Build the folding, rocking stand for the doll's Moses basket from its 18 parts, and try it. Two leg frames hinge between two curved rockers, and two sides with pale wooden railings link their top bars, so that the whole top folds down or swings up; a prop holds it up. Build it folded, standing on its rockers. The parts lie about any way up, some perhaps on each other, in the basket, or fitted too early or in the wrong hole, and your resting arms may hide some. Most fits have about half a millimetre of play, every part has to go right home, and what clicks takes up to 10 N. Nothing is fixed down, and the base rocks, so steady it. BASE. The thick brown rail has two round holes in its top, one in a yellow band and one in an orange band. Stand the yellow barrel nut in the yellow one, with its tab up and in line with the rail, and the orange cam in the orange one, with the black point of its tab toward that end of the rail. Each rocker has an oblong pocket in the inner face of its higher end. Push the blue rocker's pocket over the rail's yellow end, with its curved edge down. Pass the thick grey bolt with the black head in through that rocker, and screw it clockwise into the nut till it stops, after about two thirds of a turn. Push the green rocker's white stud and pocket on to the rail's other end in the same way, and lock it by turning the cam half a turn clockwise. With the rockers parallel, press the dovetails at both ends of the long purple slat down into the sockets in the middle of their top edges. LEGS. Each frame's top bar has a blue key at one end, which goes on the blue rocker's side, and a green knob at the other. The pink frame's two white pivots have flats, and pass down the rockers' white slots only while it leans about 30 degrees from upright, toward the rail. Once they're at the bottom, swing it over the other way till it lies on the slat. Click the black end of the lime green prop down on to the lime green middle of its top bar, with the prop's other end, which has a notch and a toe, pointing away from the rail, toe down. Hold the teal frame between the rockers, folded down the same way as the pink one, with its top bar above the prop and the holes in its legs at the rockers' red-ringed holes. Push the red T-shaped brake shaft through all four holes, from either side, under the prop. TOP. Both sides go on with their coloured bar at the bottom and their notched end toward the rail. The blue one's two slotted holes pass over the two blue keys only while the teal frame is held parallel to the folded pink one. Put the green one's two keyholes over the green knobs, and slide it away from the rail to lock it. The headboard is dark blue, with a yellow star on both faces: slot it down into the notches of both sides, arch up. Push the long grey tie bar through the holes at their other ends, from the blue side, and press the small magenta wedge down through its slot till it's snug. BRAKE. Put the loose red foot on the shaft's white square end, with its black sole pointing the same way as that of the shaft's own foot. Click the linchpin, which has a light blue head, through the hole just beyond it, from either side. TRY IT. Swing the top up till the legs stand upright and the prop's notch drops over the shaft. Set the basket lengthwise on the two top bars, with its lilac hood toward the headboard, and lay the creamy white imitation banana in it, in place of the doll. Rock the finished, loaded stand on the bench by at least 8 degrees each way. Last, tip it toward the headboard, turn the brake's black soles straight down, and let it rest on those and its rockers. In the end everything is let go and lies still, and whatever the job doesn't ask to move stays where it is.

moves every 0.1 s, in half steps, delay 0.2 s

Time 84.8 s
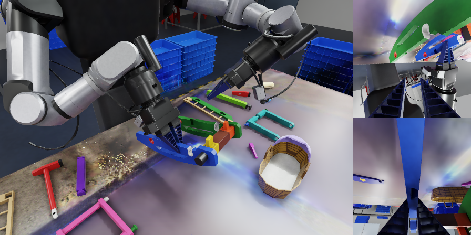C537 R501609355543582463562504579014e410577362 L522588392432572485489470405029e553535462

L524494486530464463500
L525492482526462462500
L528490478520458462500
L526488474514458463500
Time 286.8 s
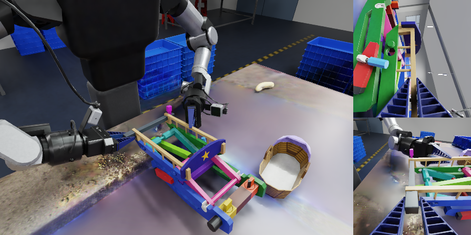C537 R462614379574525562566487426026e366543348 L509608377493490401491401510012e526574498

R499502502502500501479 L502500501500500500492
R500502500500500500479 L502500501500500500492
hold
hold
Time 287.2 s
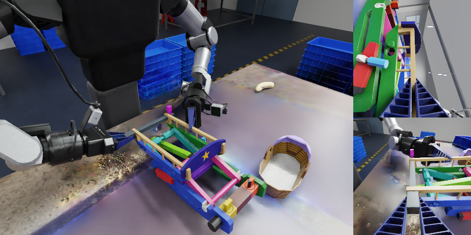C537 R462614380574525562566488426022e366542348 L509608377493490401491401510009e527573499

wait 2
R504484495506500505490 L505490494505500504492
R509468492510500510490 L510478490509500508492
R512458489510500510490 L513472487511500509492
R512458489509500508490 L513468487510500510492
R513458487508500506490 L513466484508500509492
R513458484508500506490 L513464484505500507492
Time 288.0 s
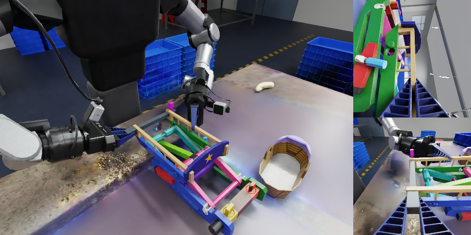C537 R464607378573525564566498425022e367538346 L512604375494498400497400502009e529570500

R516454480506500505490 L515454481502500504492
R520452478 L518448478503500503492
R527450470 L525444472
R532450464 L530442465
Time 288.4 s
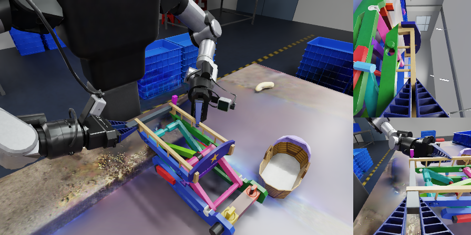C537 R467600375572525565566505425022e369534344 L514598372493503400501400497009e531568501

R537456458 L535446459
R539462454 L538452456
R542470451 L540462453
R543476450 L543468450
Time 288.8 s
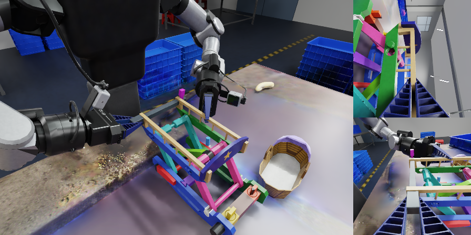C537 R473590368572525565566505425022e372531342 L521589365493503400502400497009e534567498

R539486454 L539478454
R534494458 L533486459
R524500470 L523492472
R516502480 L516494480
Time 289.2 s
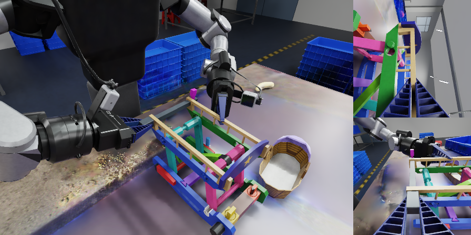C537 R482585358572525565566504425022e379532339 L529584355494503400501400497009e540564490

R510502485 L508496486
R507504488 L507496488
R507504488 L506496489
R506504489 L506498489
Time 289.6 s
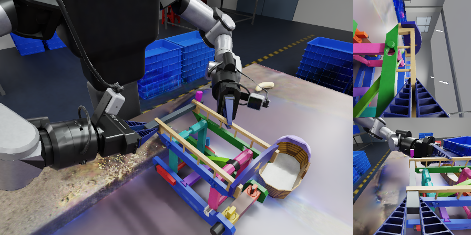C537 R484585355572525565566504425022e382533338 L532584352494503400501400497009e542562486

R505504494 L504498495
R503504497 L501496498
R500506497 L500496497
R500506497
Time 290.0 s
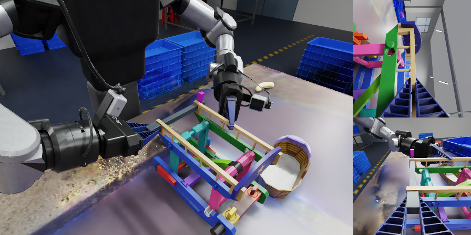C537 R486585354572524565566504425022e384534338 L533584351494503400502400497009e543561484

R500504497
R500504497
R500504497
R500504497
R500504497499500502520 L500498500498500499520
R500504497499500502520 L500498500498500499520
R500504497499502502517 L500500500499500502516
L499506502
L499506502
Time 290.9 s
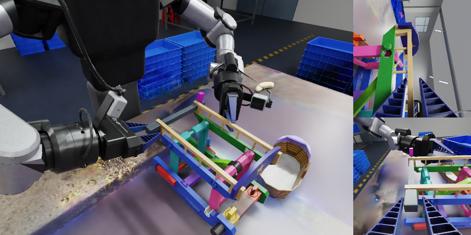C537 R486586353572526564566504425040e384534338 L533583351494501400501400499027e543561484

L499504502
L499504502
R484492487 L501504524
R467486474 L504502547
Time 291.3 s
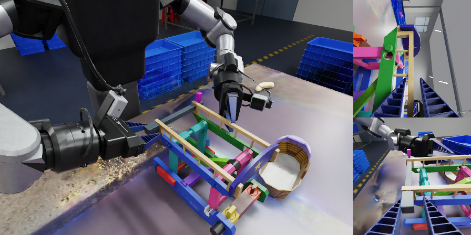C537 R486586354572526564566504425041e383533338 L533583351494502400501400498028e543560485

R465486464501500498500 L504504552
R469488468 L501500547503500500500
R484494482 L499500527
R495498493 L501498508
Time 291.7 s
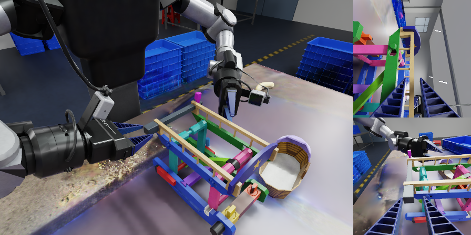C537 R480583349572525565566505425041e382532338 L534583359494502400501400498028e544558490

hold
hold
L506504499507496503500
L511510499513492506500
L511508499515490507500
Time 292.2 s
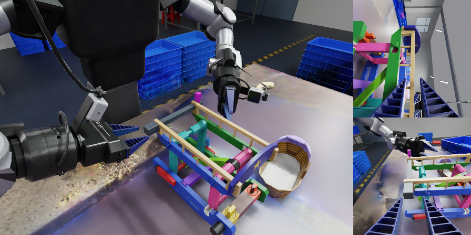C537 R478583348572525565566505425041e381532338 L534584361495506400502400494028e541560493

L514508501517488508500
L522508502518484512500
L530510501523482513500
L531514499530478514500
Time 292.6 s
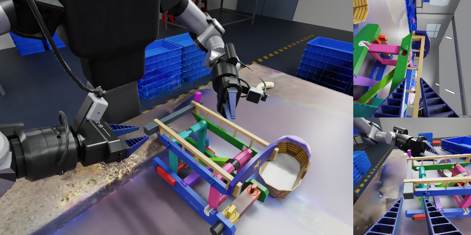C537 R478583348572525565566504425041e381532338 L536587360501517402507402483028e532570495

L532516498534476515500
L532514495539476518500
L538518494545474518500
L539518493547472518500e526490390
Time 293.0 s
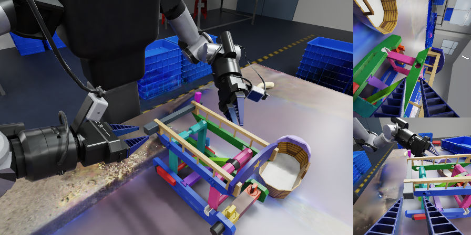C537 R478583348572525565566504425041e381532338 L542593361512542410523411461028e522580486

L540524491549470519500e528476379
L540526491549468522500
L542528493552468521500
L539528493552470521500
